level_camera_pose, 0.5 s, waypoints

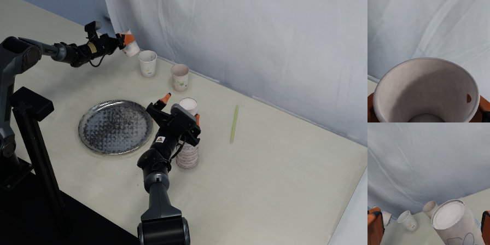R -6 914 922, 29 9 95, 78 55 -29, 91. L -213 1037 1397, 70 21 68, 64 -61 -47, 67. Camera 1215, 0 72 69, 100 0 0
R499728480529509595578555471091 L447759599570521568564439453067

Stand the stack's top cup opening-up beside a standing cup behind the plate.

R499736478526512596592526471092 L444764603561529574579470447061
